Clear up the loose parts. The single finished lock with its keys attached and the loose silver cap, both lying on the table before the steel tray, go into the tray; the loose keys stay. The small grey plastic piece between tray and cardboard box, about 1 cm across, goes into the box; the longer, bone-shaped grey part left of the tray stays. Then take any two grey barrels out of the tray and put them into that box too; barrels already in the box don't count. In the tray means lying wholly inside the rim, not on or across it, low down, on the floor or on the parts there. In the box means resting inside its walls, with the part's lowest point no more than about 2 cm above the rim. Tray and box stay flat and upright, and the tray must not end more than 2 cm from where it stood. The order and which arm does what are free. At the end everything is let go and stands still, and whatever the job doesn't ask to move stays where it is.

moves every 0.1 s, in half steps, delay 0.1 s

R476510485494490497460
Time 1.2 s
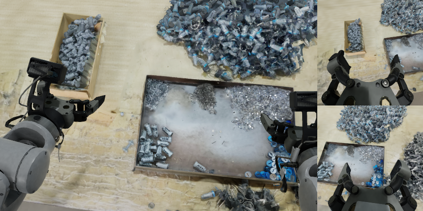C569 R577673311501556583600498500122e608683205 L456666324523556580597497474121e400682228

R452520470487480492460
R439522463485474490460e537464504
R439520463487474490460e543454509
R458514473490480487460
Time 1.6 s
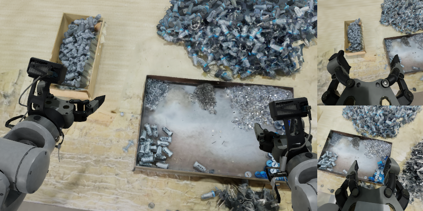C569 R568677305492564577599495515071e611680206 L456666324523556580597497474121e400682228

R454516471489480489464
R444520467487476490480e521466524
R448516470489478491492e527460523
R456514473489480489500
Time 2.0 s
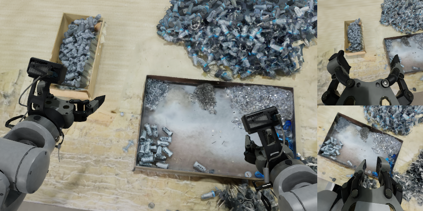C569 R557681299485571569595490530030e615675209 L456666324523556580597497474121e400682228

R448518468487476490500
R448514472489478493500e506478532
R448514470489478493500e512464537
R450518470489476489500
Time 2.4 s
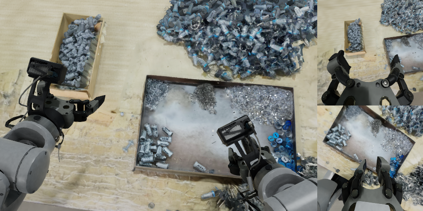C569 R547685292480578559588489546029e616671215 L456666324523556580597497474121e400682228

R454516473491480489500
R450516472489480491500e504456550
R446518468487476490500
R457514477491480491500
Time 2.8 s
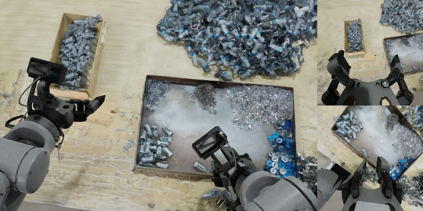C569 R536690285477586546578488562029e617663225 L456666324523556580597497474121e400682228

R451514474489480491500
R444520467487476490500e481456563
R452514473491478491500
R453514475491478491500
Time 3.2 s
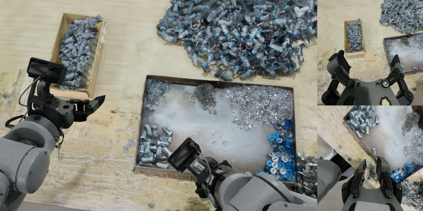C569 R527693279476590536568489572029e614657234 L456666324523556580597497474121e400682228

R444520468487476490500
R448516472489478491500e464468555
R450516472489478491500
R446520470487476490500
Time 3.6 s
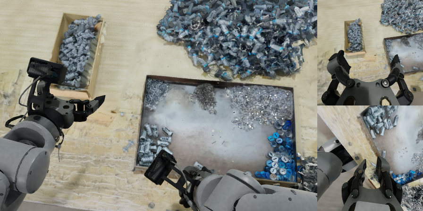C569 R518697273477594524556492583029e607653244 L456666324523556580597497474121e400682228

R448518470489480491500e451476546
R450520472489480491500
R448524472487476492500
R452524472489478491500e446478537
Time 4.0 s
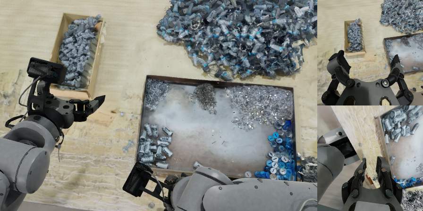C569 R508701267480597512542497591029e597650253 L456666324523556580597497474121e400682228

R463528478495490495500e461472529
R474528489
R480528488
R481524490
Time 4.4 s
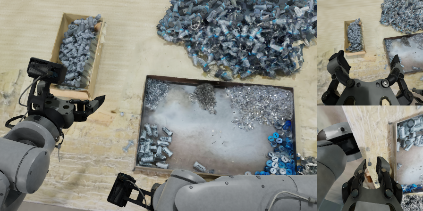C569 R501707263483598507536499593029e590647258 L456666324523556580597497474121e400682228

R485520490e488470514
R491518493e493458513
R501514506
R500514504
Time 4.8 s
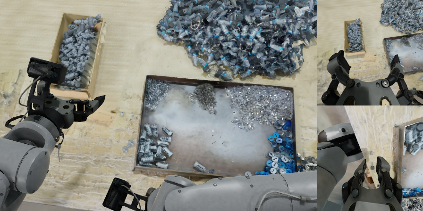C569 R498711261482598507536500593029e587644259 L456666324523556580597497474121e400682228

R500512502e498478504
R500514500e497474506
R500512504
R500508502
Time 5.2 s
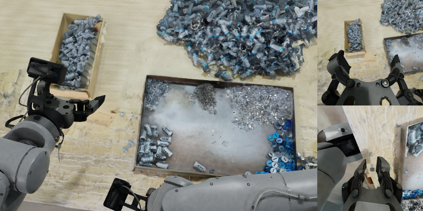C569 R498714261482598507536500593029e587641260 L456666324523556580597497474121e400682228

hold
hold
hold
R496514500
R494526499
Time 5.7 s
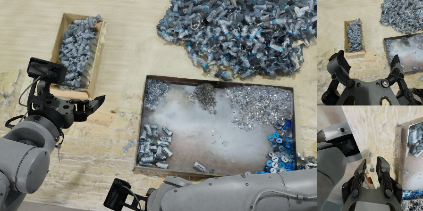C569 R498714261482598507536499593029e586641260 L456666324523556580597497474121e400682228

R497532494
R500532496
R500526498
R500520498e496496502
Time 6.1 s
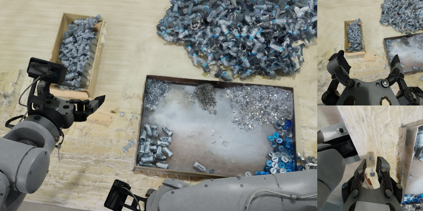C569 R498720261483598508536499593029e585643260 L456666324523556580597497474121e400682228

R500510498498498500479e498492502
R502504500500498500480
R504504502500502500488
R504504502500502498493
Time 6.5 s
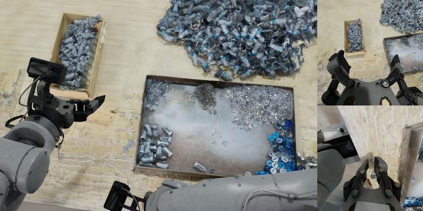C569 R497721261482598507535500594016e585643260 L456666324523556580597497474121e400682228

R504504500500500498493
R504504502500500498493
R504490502
R504474500
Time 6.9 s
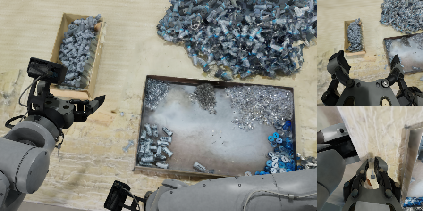C569 R497721261482598507535500594016e585643261 L456666324523556580597497474121e400682228

R500440502
R500414502
R499440506
R498478504e502478502
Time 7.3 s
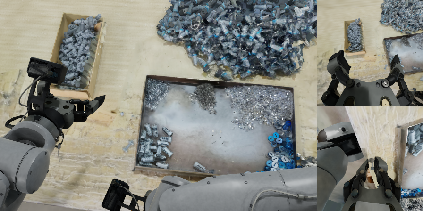C569 R497710261483598506535500594016e585638261 L456666324523556580597497474121e400682228

Re500488500
hold
hold
hold
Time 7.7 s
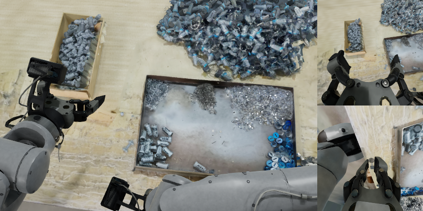C569 R498709261482598507536500593016e586636261 L456666324523556580597497474121e400682228

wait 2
R517500524500490500490
R536498548500478500490
R534500550500486500490
R536500550500488500490
R541500555500480500490e531474486
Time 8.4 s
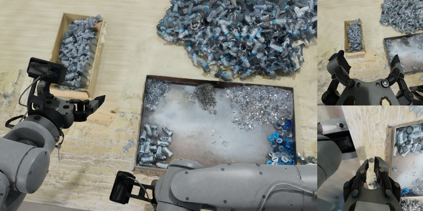C569 R502709267481598504523501597016e591634259 L456666324523556580597497474121e400682228

R546498565502480500490e531472486
R548498567502480500490
R548500565502478500490
R548500565502480500490
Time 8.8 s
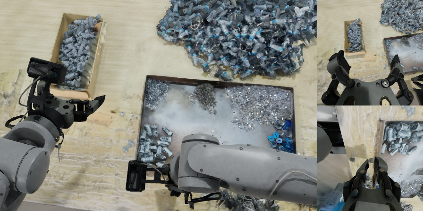C569 R510709278481598500504500600016e596630257 L456666324523556580597497474121e400682228

R546504563500480500490
R546508565500478500490
R546510561500480500490
R538530550500482500490
